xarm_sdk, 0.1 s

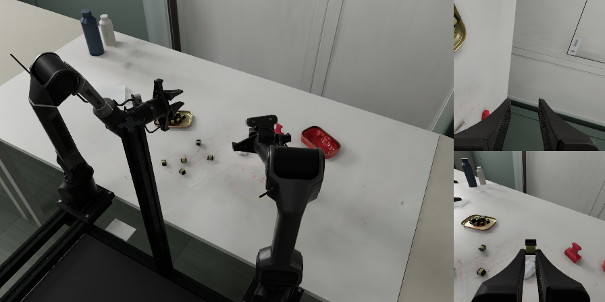R 353 -63 151, 69 64 -34, 68 -73 -1, 12. L 357 205 168, 97 -19 -17, 20 15 97, 33. Camera -400 -388 925, 60 33 -72, 49 -87 0
right.set_servo_cartesian([352.8, -63.0, 151.1, -178.9, -70.2, 41.7])
right.set_gripper_position(104)
left.set_servo_cartesian([356.6, 204.6, 168.5, 99.9, 10.5, 80.8])
left.set_gripper_position(284)

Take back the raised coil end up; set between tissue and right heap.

right.set_servo_cartesian([379.7, -108.1, 115.1, -176.4, -50.2, 23.8])
right.set_gripper_position(47)
left.set_servo_cartesian([356.5, 204.6, 168.5, 100.0, 10.4, 80.8])
left.set_gripper_position(289)
